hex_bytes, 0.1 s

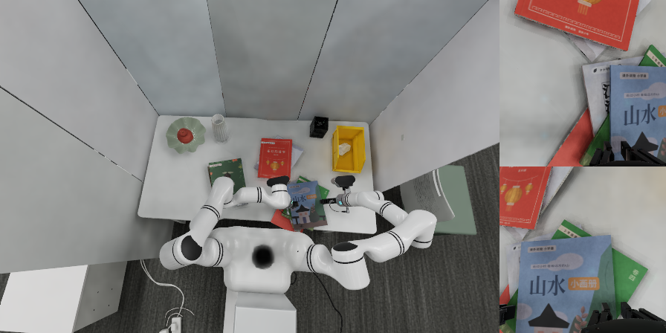R 372 1263 223, -27 95 13, 96 25 15, 19. L 202 1257 193, 27 96 0, 95 -26 14, 12. Camera 1310, 0 95 30, 100 0 0

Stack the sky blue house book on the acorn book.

7F9806820800800800B3880B7F7820800800800CD5
